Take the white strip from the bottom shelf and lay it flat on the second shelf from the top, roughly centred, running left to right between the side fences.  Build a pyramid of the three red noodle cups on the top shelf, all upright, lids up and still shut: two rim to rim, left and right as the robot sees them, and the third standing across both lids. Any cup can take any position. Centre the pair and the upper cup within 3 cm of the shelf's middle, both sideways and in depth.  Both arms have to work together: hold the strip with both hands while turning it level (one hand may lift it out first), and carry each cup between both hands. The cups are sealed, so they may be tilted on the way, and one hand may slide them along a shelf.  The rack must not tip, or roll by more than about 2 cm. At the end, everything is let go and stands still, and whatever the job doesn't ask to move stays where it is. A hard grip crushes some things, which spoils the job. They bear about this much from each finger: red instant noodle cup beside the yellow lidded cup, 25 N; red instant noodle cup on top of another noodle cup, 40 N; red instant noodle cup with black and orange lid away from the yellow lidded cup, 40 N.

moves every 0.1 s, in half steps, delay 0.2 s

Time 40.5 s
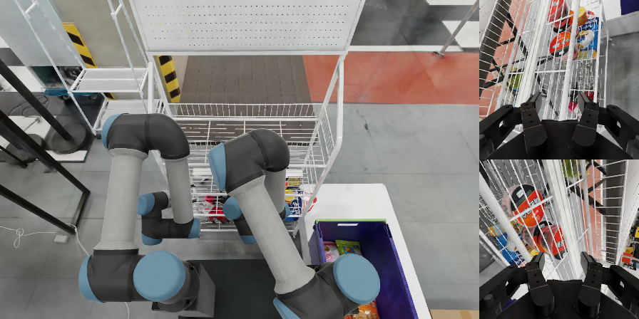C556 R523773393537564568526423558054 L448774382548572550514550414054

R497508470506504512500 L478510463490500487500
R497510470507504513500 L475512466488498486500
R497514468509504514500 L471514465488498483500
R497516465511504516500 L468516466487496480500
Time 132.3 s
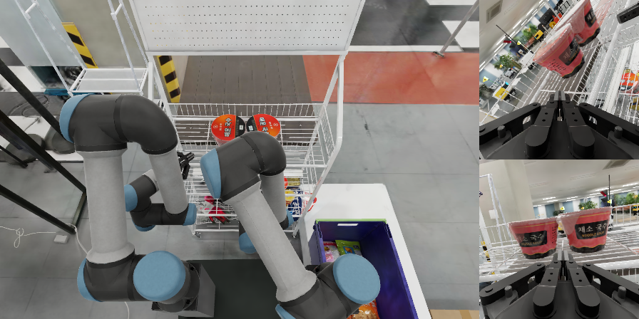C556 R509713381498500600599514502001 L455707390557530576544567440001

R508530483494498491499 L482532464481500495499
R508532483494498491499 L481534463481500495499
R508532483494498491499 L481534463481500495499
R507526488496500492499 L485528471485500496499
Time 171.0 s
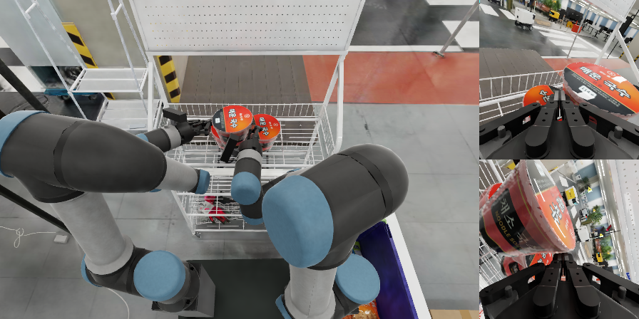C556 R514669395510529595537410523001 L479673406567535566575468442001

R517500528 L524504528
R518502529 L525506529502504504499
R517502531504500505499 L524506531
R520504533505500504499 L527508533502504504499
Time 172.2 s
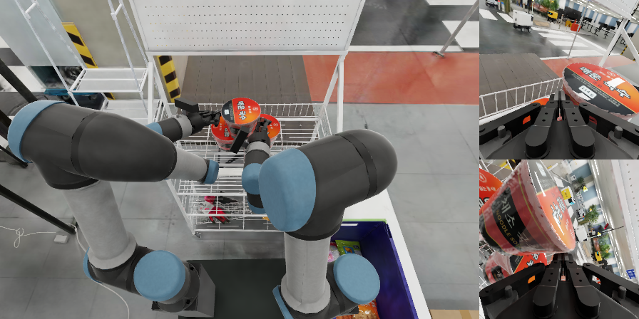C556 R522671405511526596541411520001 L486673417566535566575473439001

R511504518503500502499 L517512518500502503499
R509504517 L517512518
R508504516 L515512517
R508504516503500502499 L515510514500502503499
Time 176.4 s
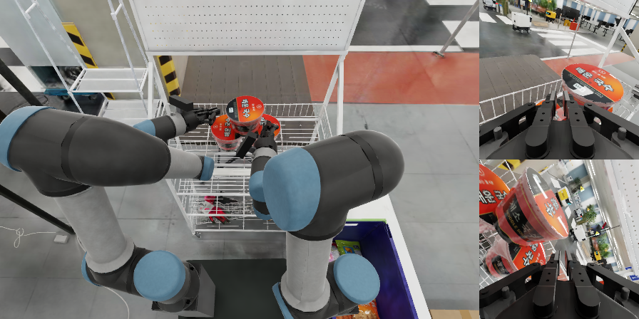C556 R526669398511524596543411517016 L480669414566536566575477438018

R508416390500500503540 L404424422500500500540
R507440422500500503540 L432448443498500499540
R504458445499500502539 L453466459498500499537
R503474467500500500528 L471482475498500499525
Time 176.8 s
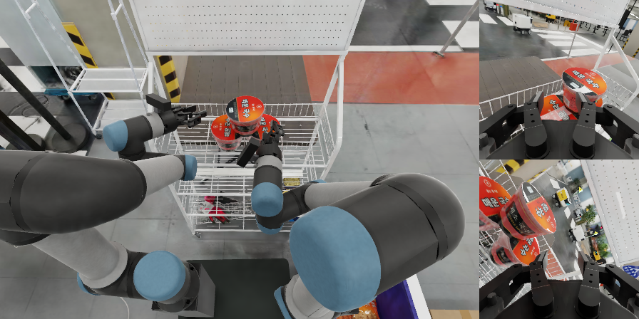C556 R527657382510524597543412517057 L466658404566535566575477437060

R503486482500500500514 L485494486500500500511
R503492490500500500506 L493500492499500502505
R502496494 L496502495
R501498496 L497504498
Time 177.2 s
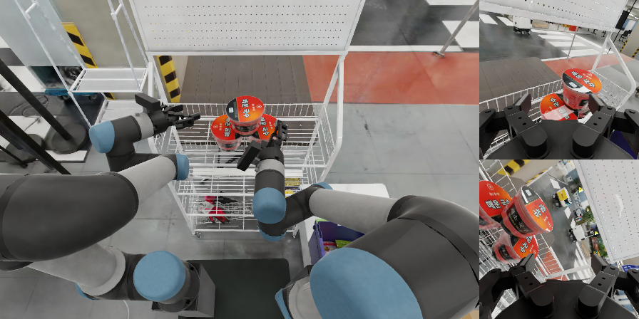C556 R527654378510524596543412518084 L463655401566535566574477437085

hold
hold
hold
hold
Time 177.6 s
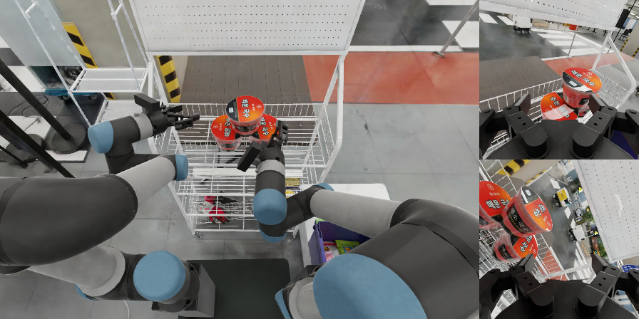C556 R527654378510524596543412518085 L463655400566536566575477437085

hold
hold
hold
hold
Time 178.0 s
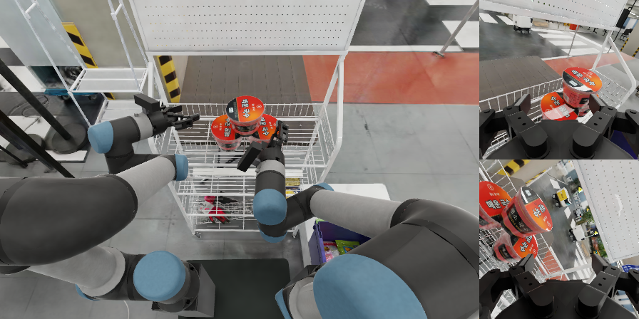C556 R527654378510524596544412517085 L462655400566536566575477437085

hold
hold
hold
hold
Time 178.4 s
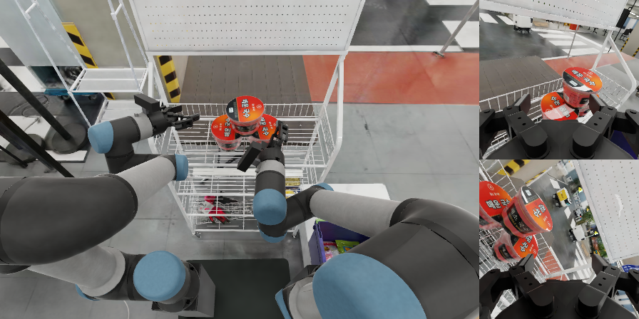C556 R527654378510524596543412518085 L462656400566536566575477438085

hold
hold
hold
hold
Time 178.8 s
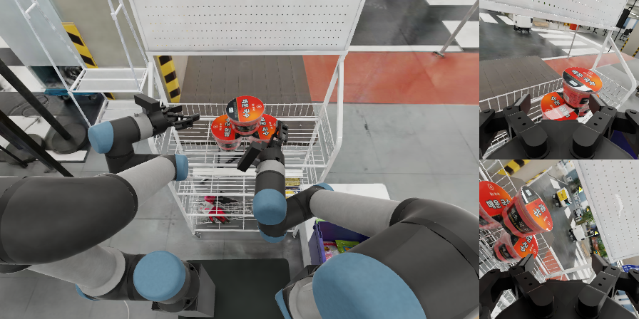C556 R527654378510524596543412518085 L462656400566536566575477438085

done
